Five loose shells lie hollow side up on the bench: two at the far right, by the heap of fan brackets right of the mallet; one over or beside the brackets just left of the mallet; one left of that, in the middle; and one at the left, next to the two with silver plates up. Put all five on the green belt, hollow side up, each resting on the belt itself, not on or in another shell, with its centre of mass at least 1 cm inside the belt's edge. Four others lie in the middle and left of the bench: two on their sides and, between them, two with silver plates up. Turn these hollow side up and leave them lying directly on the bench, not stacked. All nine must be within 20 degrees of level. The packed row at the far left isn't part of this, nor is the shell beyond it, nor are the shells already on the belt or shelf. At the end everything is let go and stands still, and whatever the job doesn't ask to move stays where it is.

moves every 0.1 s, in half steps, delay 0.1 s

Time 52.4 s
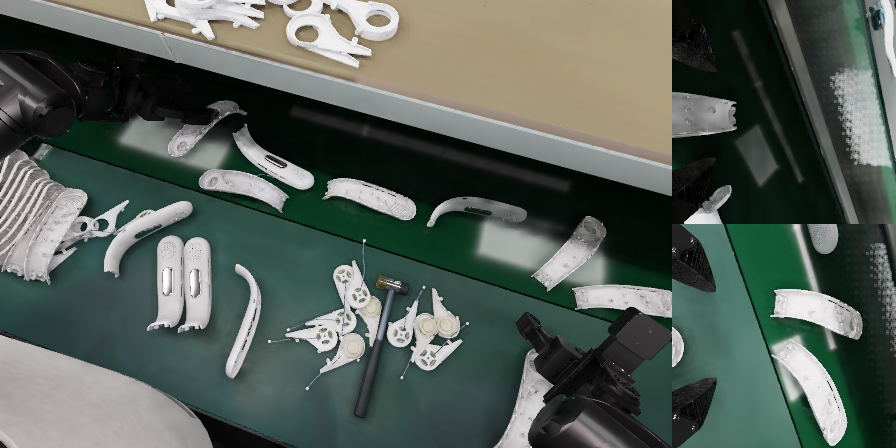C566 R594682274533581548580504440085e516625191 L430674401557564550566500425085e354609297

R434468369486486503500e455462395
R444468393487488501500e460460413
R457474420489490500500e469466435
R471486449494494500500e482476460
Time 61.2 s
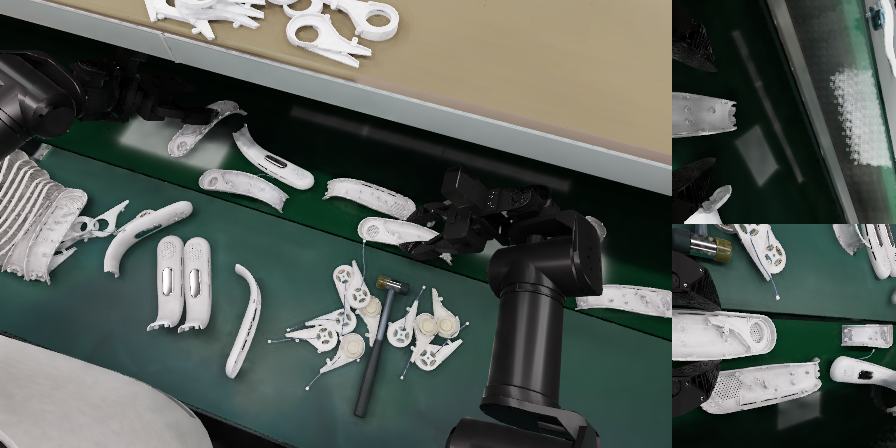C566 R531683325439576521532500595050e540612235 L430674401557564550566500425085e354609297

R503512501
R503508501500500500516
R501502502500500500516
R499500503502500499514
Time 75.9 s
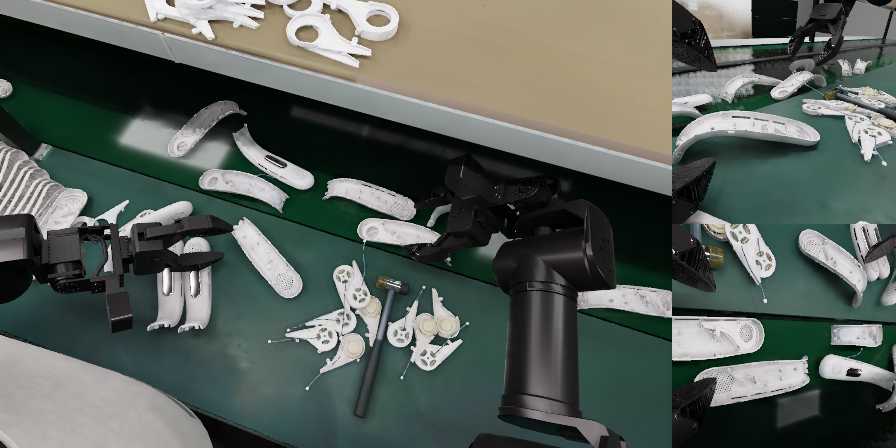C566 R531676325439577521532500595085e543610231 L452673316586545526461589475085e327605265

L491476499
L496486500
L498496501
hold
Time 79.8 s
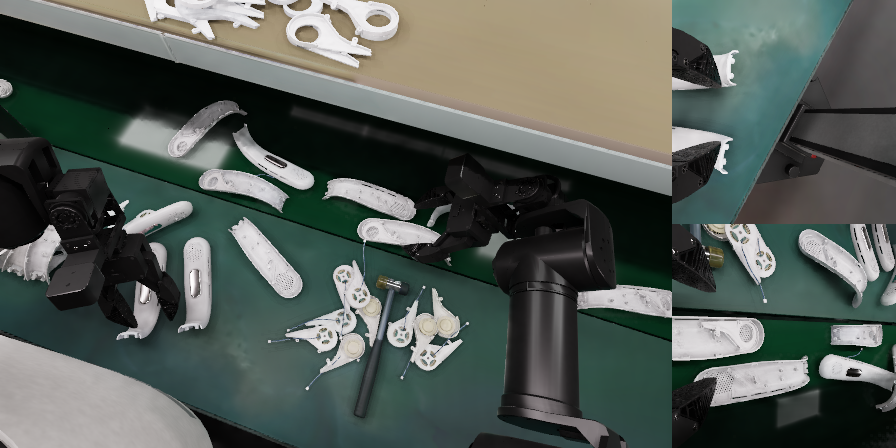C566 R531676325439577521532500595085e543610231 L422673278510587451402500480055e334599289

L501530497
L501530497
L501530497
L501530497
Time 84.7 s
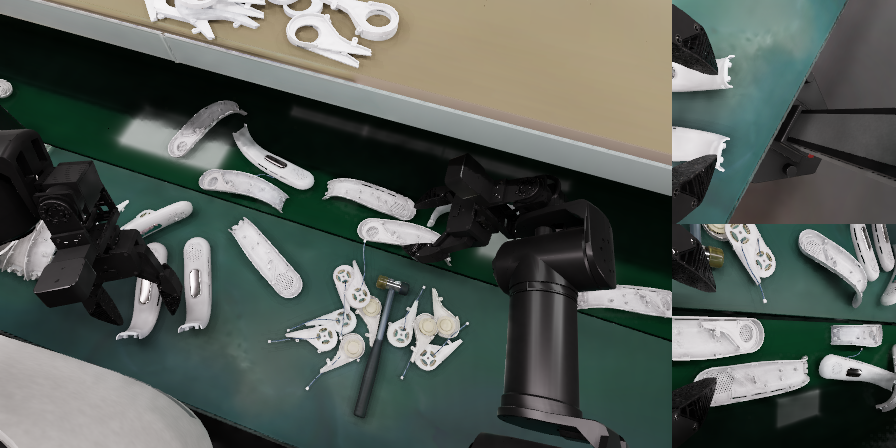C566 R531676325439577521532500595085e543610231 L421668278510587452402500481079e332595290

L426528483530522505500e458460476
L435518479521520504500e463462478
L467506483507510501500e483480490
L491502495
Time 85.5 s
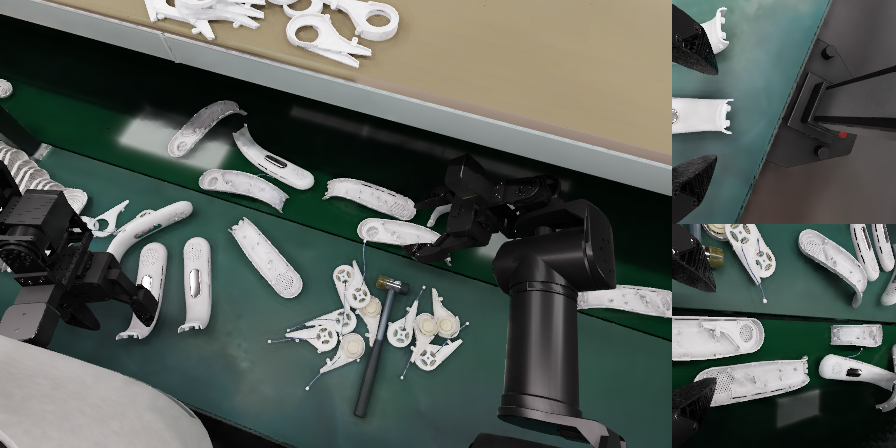C566 R531676325439577521532500595085e543610231 L410672276503594466400500493079e326590286

L498508496480500499482
L500512504478498498485
L500512506478498498494
L500518506487498501500
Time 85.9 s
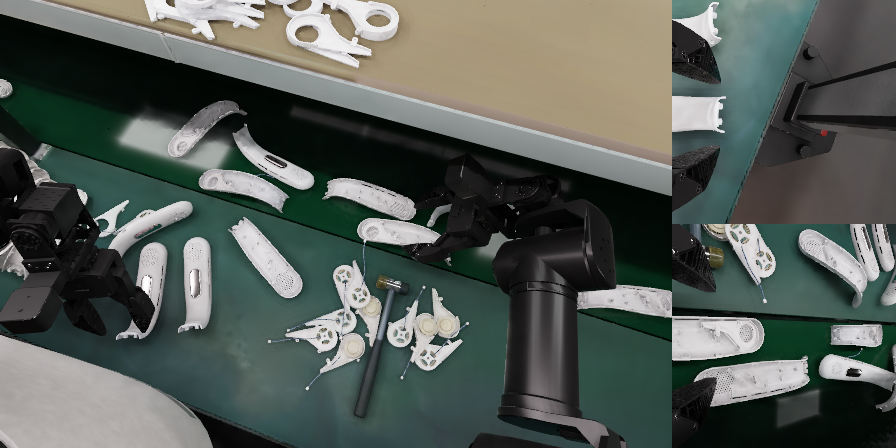C566 R531676325439577521532500595085e543610231 L410674274504588453400501493062e327591287

L500524506
L500524500
L499524498
L501526497
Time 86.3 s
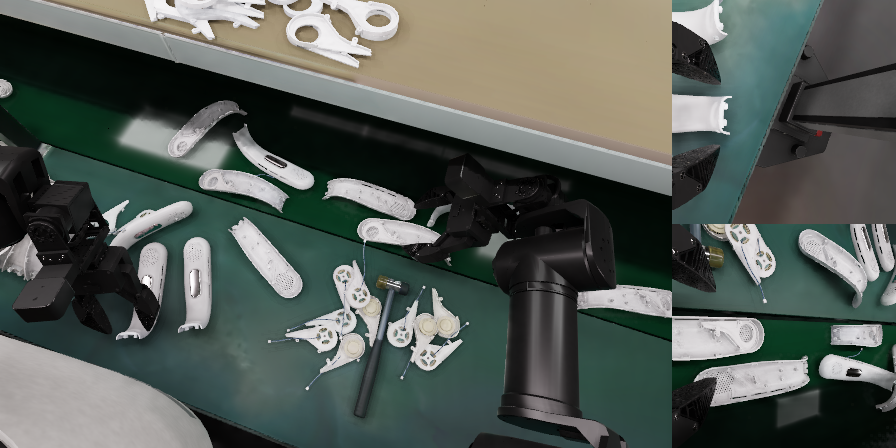C566 R531676325439577521532500595085e543610231 L410678275504587450400500492062e329594287

L501526497
L501526497
L499526498
L499520498
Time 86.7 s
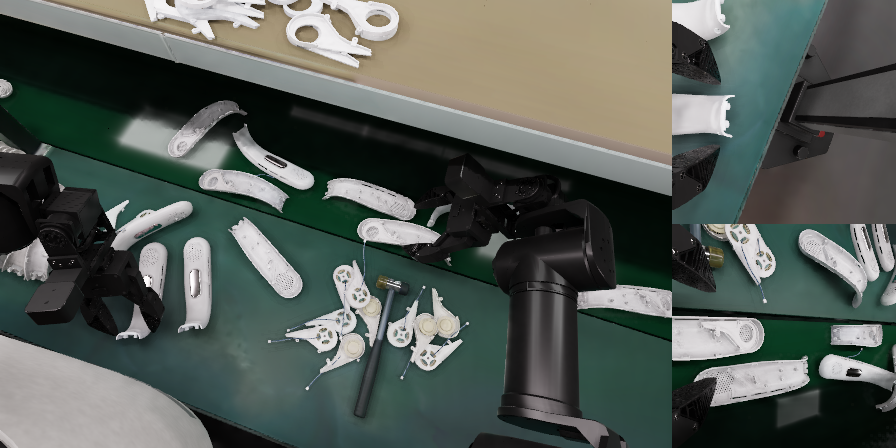C566 R531676325439577521532500595085e543610231 L410683275504587450400500492062e331596287

L499514498
L501508497500500500469
L501504497500500500469
L501502497500500500476
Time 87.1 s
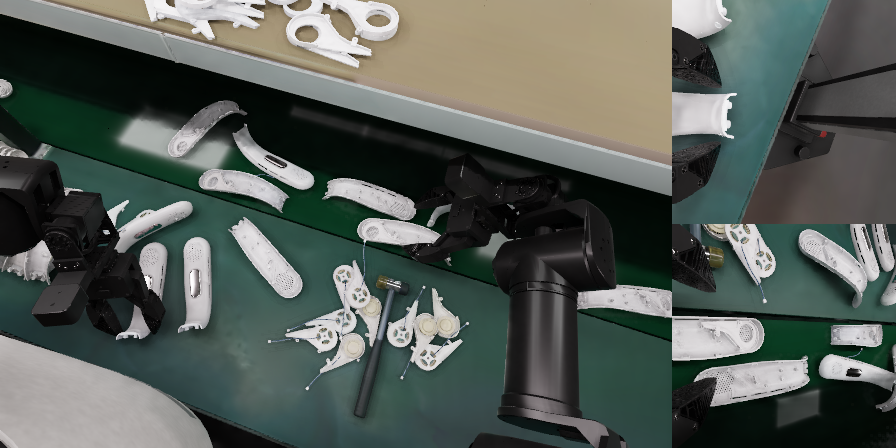C566 R531676325439577521532500595085e543610231 L410685275504587450400500492048e331597287

L500500500500500500490
L500500500500500500490
L500500500500500500490
L500488500
L500476500
L500480500
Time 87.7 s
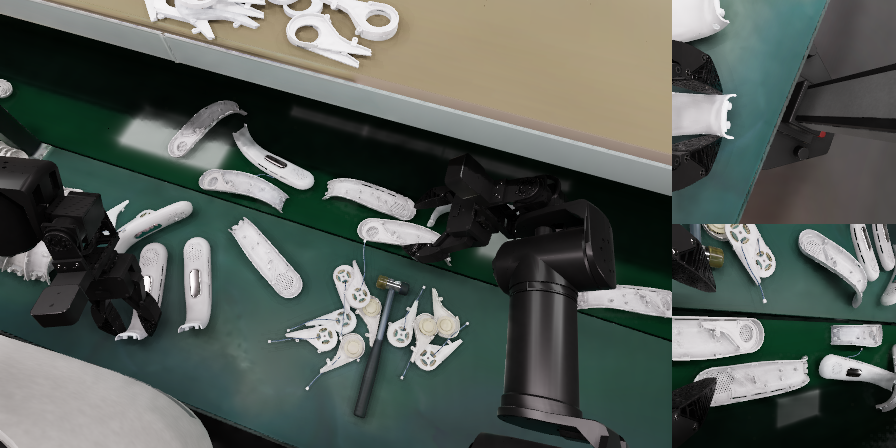C566 R531676325439577521532500595085e543610231 L410683274504586450400500492041e331596287

L500480504
L500474504
L499480507
L499480507
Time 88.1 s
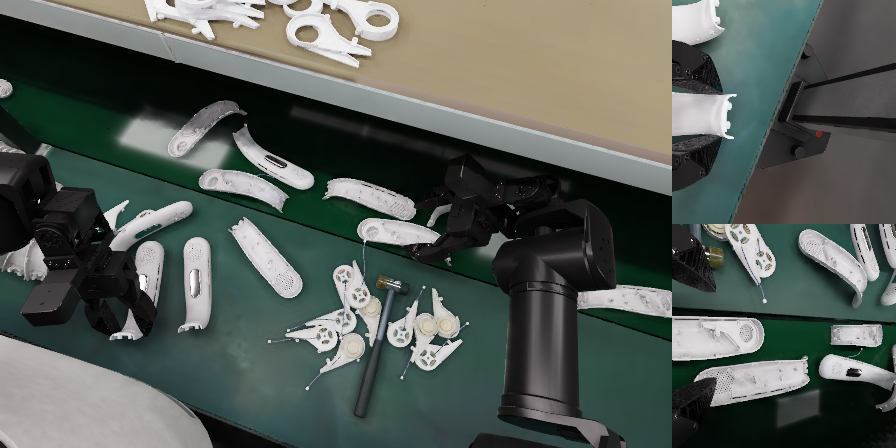C566 R531676325439577521532500595085e543610231 L410680274504586450400500492041e330595287

L497474503
L500480504
L500480504
L500474504
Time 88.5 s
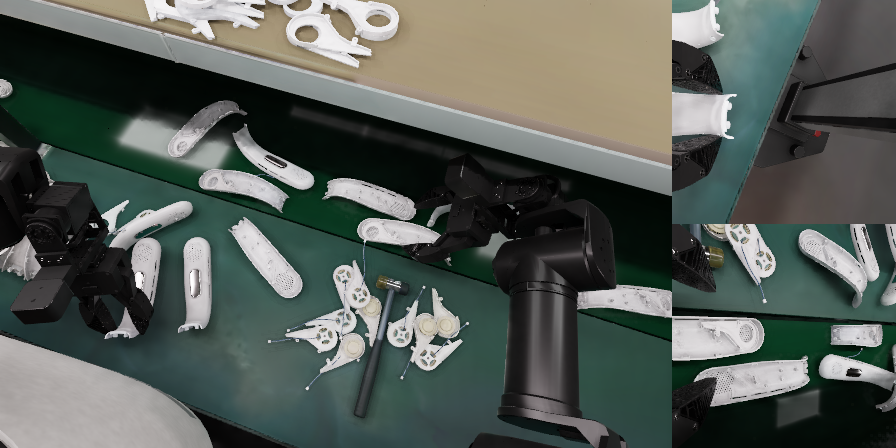C566 R531676325439577521532500595085e543610231 L410676274504586450400500492041e329593287

L500480506
L499480507
L497474503
L500480504
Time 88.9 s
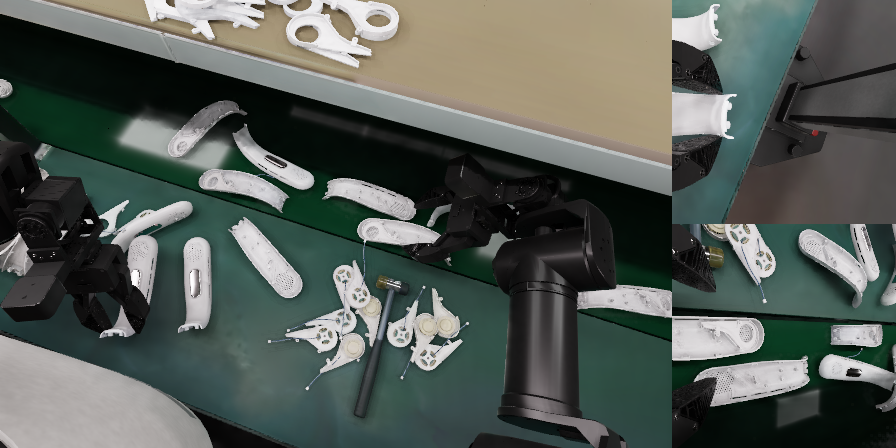C566 R531676325439577521532500595085e543610231 L410672274504586450400500492041e328591288

L500492504
L500496504
L500496504
L500498504
L499498503
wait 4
L513498495496500495490e504506500
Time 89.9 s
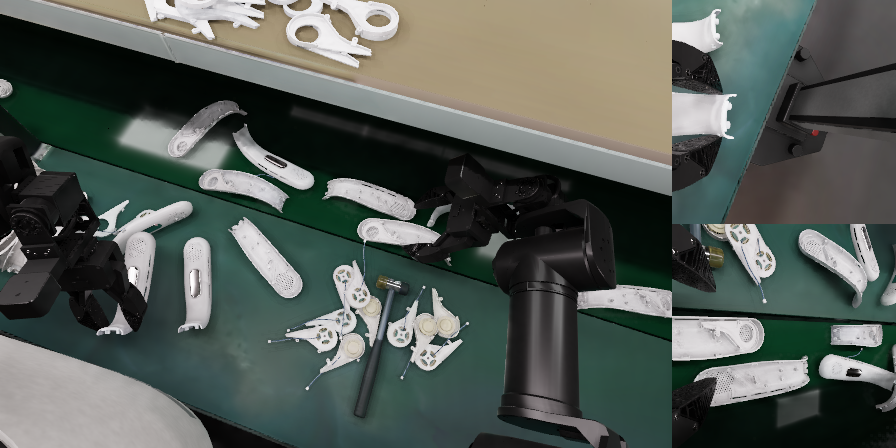C566 R531676325439577521532500595085e543610231 L410670275504587450400500492041e328591288

L551490482484498483490e515524500
L603474467470494464490e533550502
L649450459459490447490e551570499
L681414461449486432490e569584494
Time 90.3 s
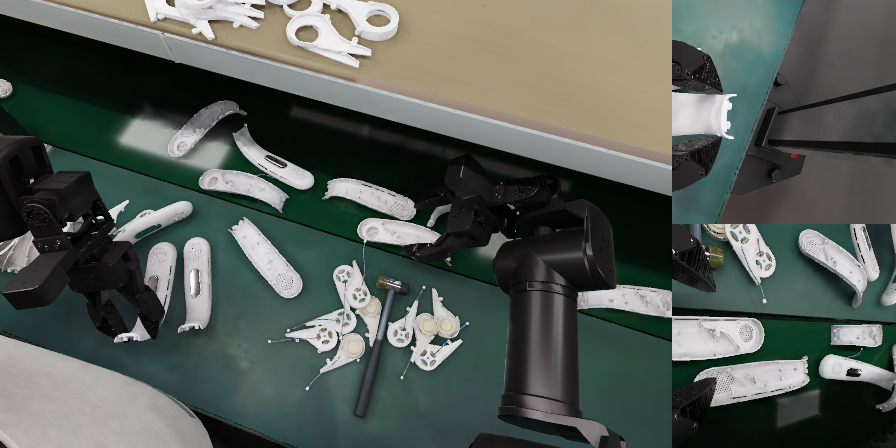C566 R531676325439577521532500595085e543610231 L424665270520576438402516489041e332597288

L697370480440478421490e583592486
L691334513435470414490e592592478
L666310552434462412490e598584471
L629308588436458416490e599574466
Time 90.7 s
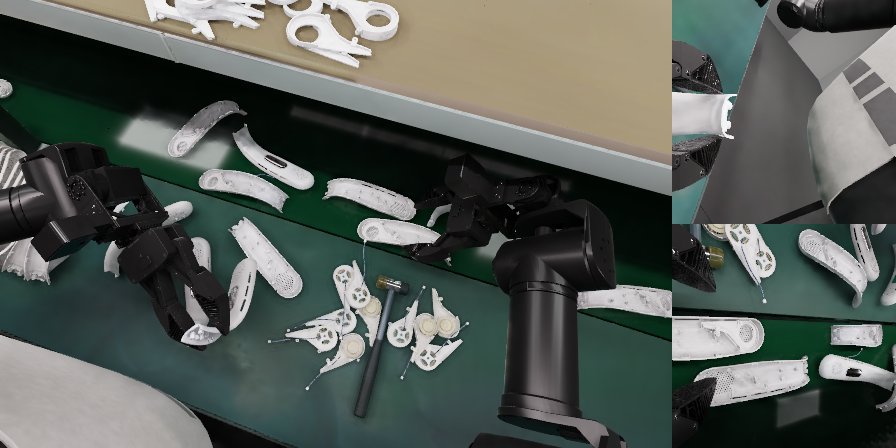C566 R531676325439577521532500595085e543610231 L466630270565510425435559451041e350615284

L585328612441458423490e596560465
L546364619450460434490e584546468
L518408603459466452490e564532472
L505452565473478472490e539518480
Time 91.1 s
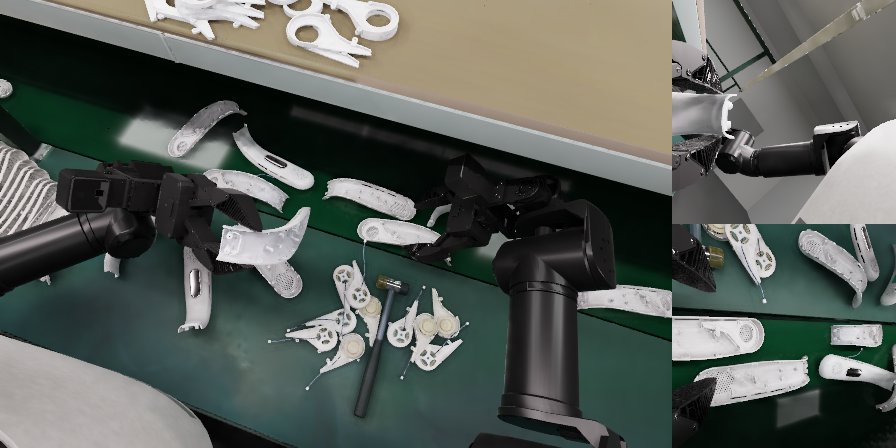C566 R531676325439577521532500595085e543610231 L477602290574457448478557421041e365625280

L502486525489492489490e515508490
L500498506
hold
hold
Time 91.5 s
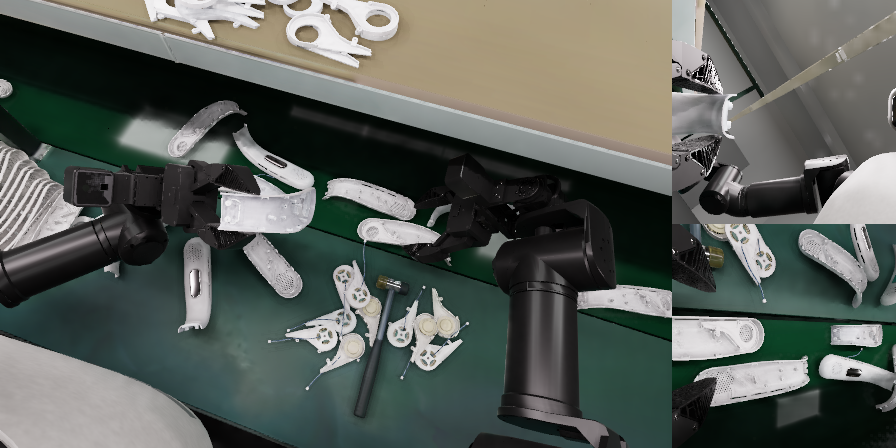C566 R531676325439577521532500595085e543610231 L477598296573447457487551415041e369627277

hold
R492494501502498504500e500500500
R467476498509492511500e499504492
R437452493517486521500e498508479
R412426486527480528500e499512466
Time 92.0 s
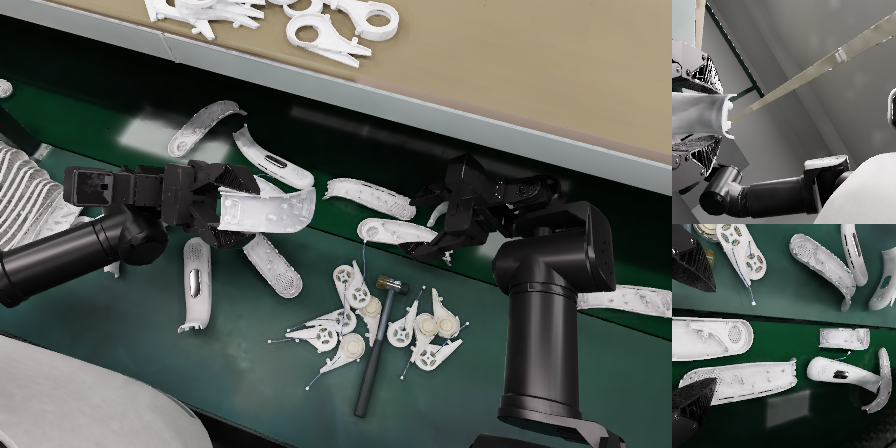C566 R527672325434572522529497596085e543611230 L477598296573447457487551415041e369627277

R400400476534476536500e498512458
R396378462540474540500e498512453
R402362449541474542500e499510449
R412354438543474541500e497508450
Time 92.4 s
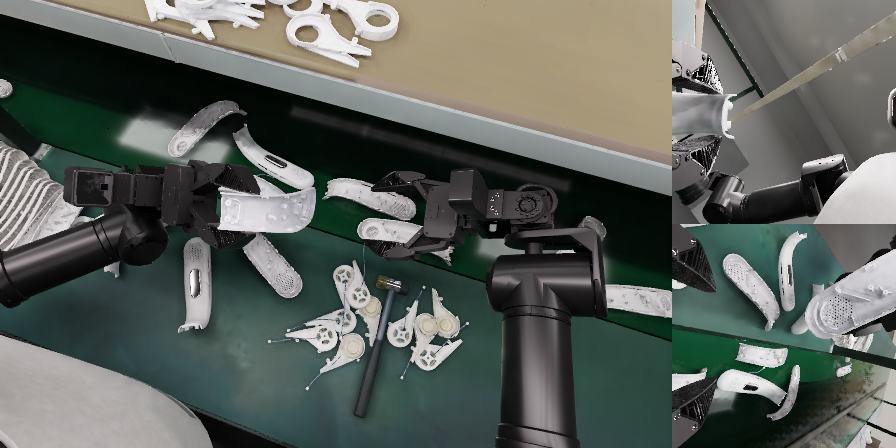C566 R506649320414545525516478596085e543613222 L477598296573447457487551415041e369627277

R429356432543478541500e498506451
R445366429537482539500e498504453
R463386435530484531500e498502462
R476414447524488523500e497500471
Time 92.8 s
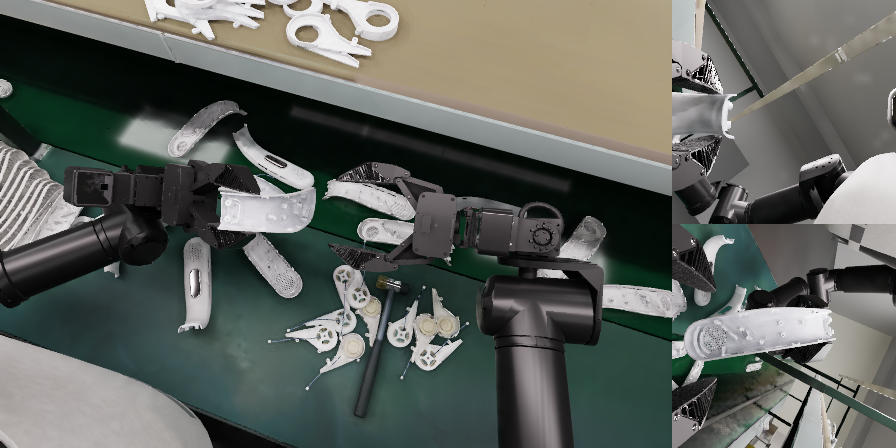C566 R492618306402509518512454588085e542614213 L477598296573447457487551415041e369627277

R486448467516494513500e499500481
R493480483507498506500e500500489
R498494494
hold
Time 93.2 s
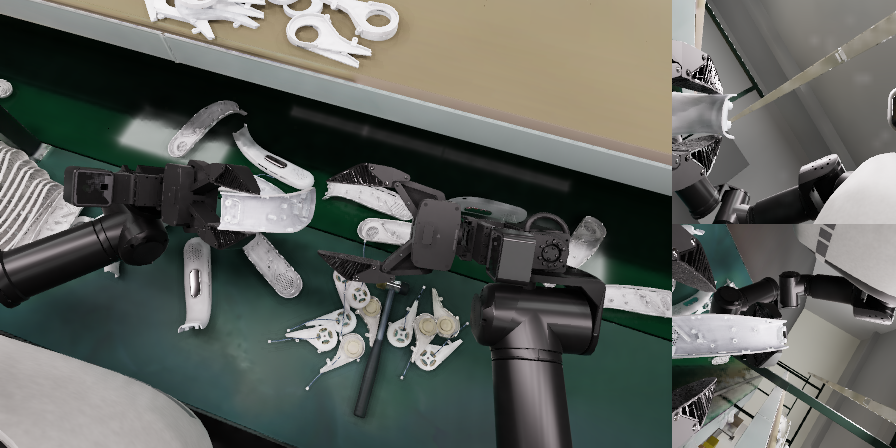C566 R491611301401502516513448585085e542614210 L477598296573447457487551415041e369627277

hold
hold
R492498501500500500486
R486498502502502499486
R481498501504502498489
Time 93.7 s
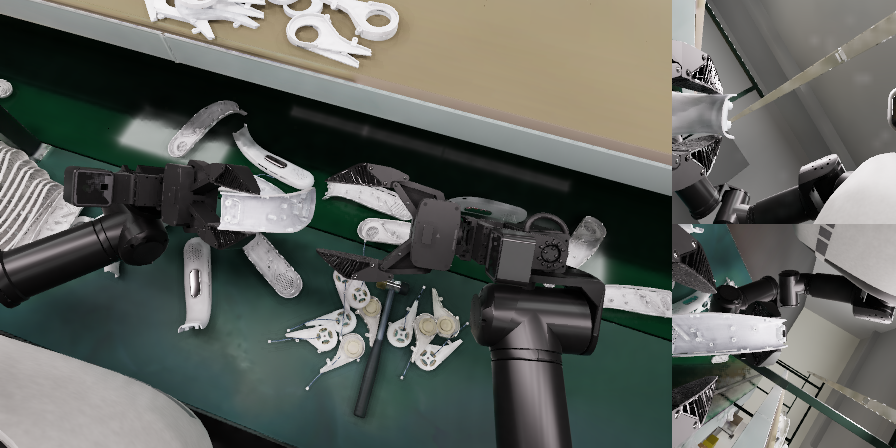C566 R490611302401502517513448584079e542614210 L477598296573447457487551415041e369627277

R481498501504502498495
R478498505e504496500
R477500503e505496502
R477502501
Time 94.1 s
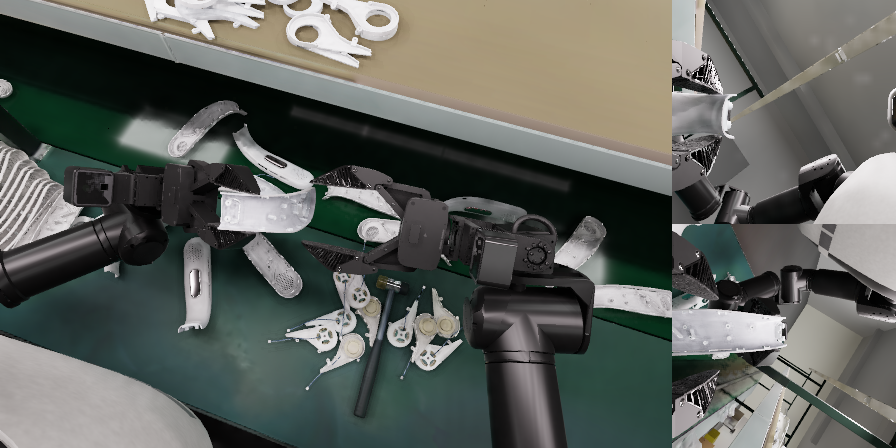C566 R487611303402502519515447583071e542614209 L477598296573447457487551415041e369627277

R476498503
R476498503
R476498503
R479498502
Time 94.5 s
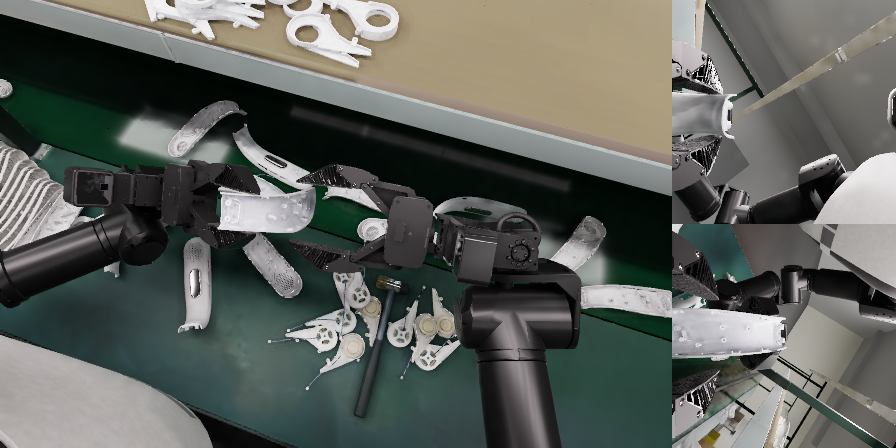C566 R483611303402503518514446583071e542614209 L477598296573447457487551415041e369627277

R484498502
R490498502500498500465
R494498500500498500465
R497498499500500500472
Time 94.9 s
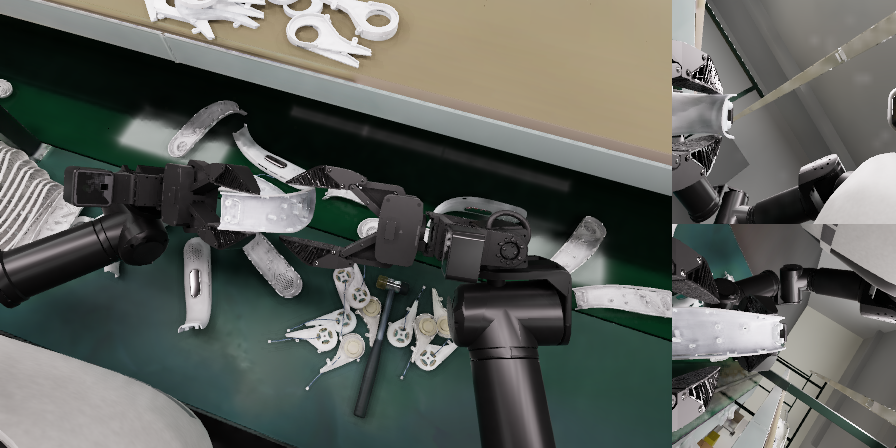C566 R481611303402503518514446583057e541615210 L477598296573447457487551415041e369627277

R498498501501500502488
R498498501501500502488
R498498501501500502488
L502502499500500500523
L502502499500500500523
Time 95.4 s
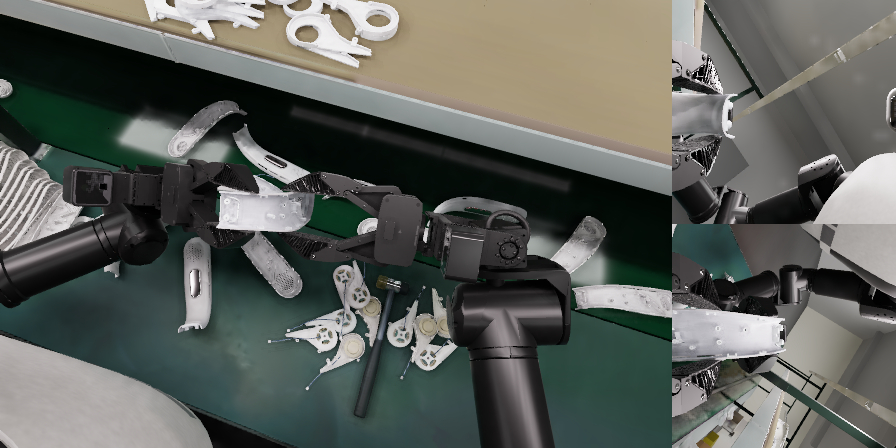C566 R480611303402502518514446583049e541615210 L477598296573446457488551415042e369627277

L502502499500500500519
L500500500500500500508
hold
hold
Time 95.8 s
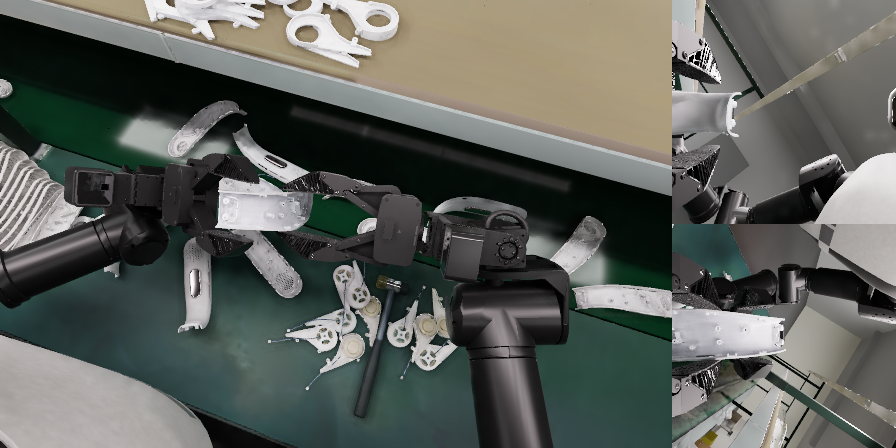C566 R480611303402502518514446583049e541615210 L477598296573447457488551415063e370627277

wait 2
L493504503
L486508508
L485512510
L491508506
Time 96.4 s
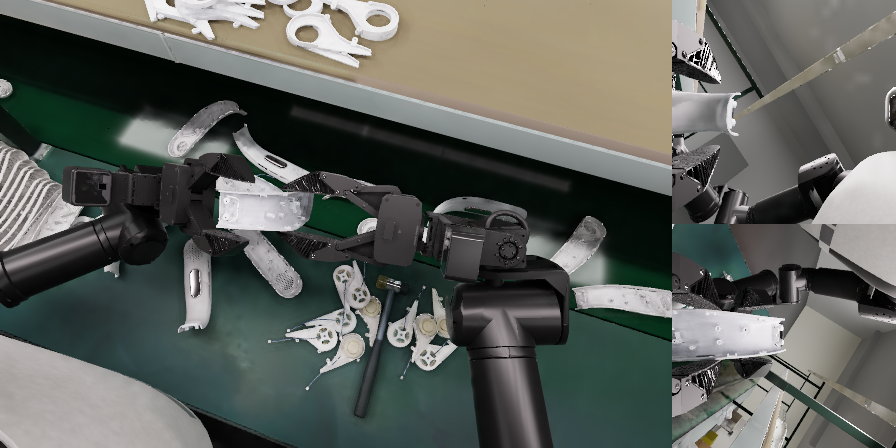C566 R480611303402502518514446583049e541615210 L476599297573446457488552415063e369627278

L491508506
L490508506
L489510509
L490508506
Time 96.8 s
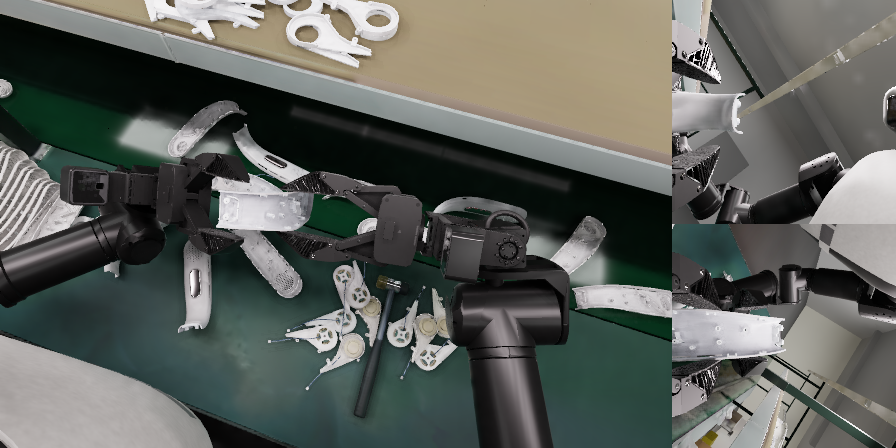C566 R480611303402502518514446583049e541615210 L474601298573446457488551415063e369626278

L491506506
L493500505
L493496505
L493494505
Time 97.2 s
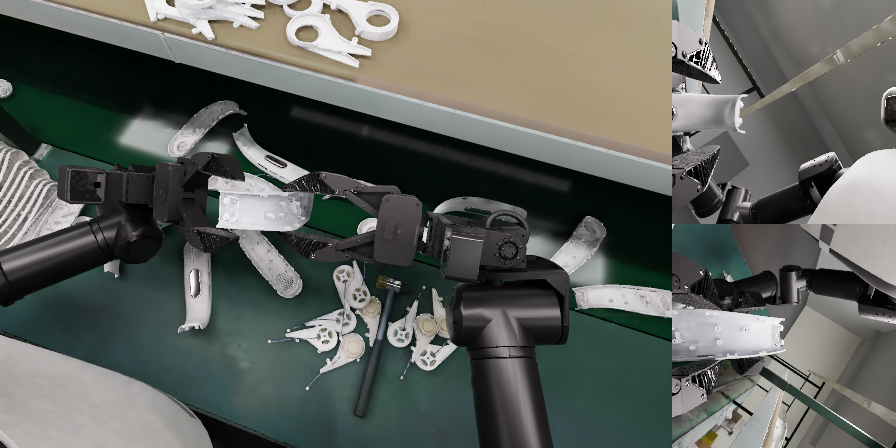C566 R480611303402502518514446583049e541615210 L472601298573447457488551415063e368626278

L494492507
L494492507
L493492505
L495494504
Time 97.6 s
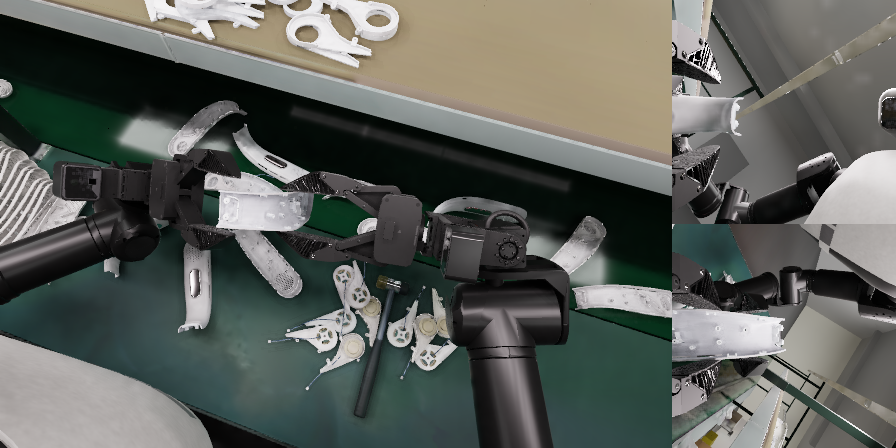C566 R480611303402502518514446583049e541615210 L471600299573447457487552415063e367626278

L496494506
L496494506
L494494507
L494492507
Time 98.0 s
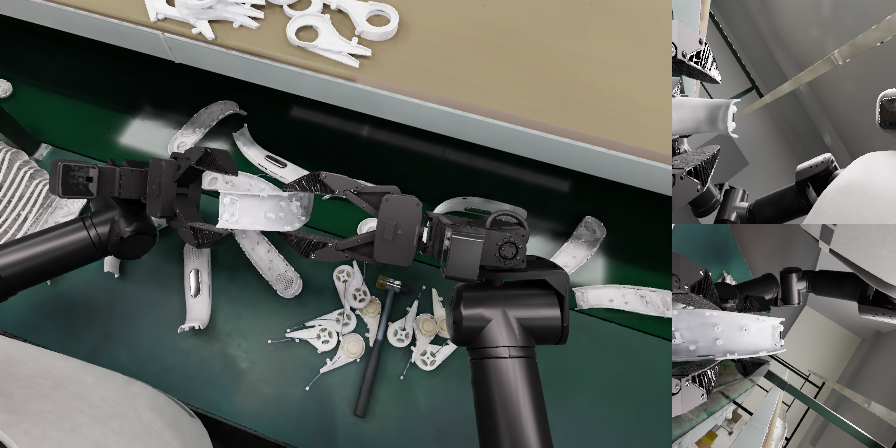C566 R480611303402502518514446583049e541615210 L471600299573447456487552415063e366625279

L494492507
L494492507
L494494507
L496494506
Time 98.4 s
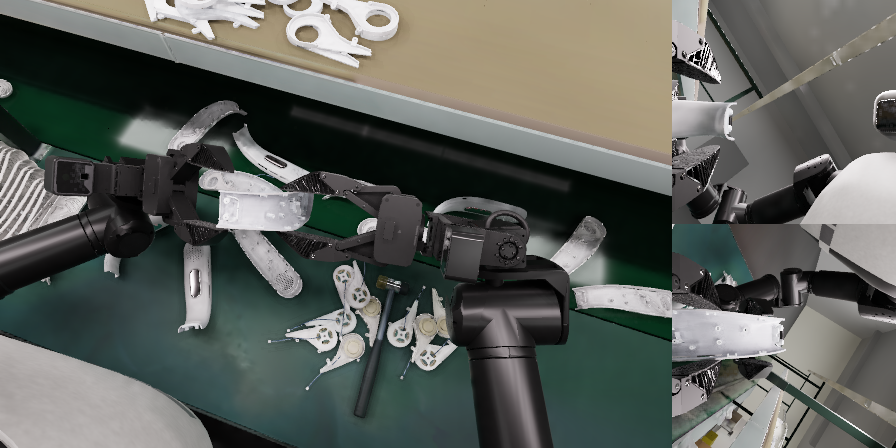C566 R480611303402502518514446583049e541615210 L470599300573447457487552415063e365625279

L498496505
L498498505
L500498504
L500498504
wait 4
R516526507491504493490e509492496
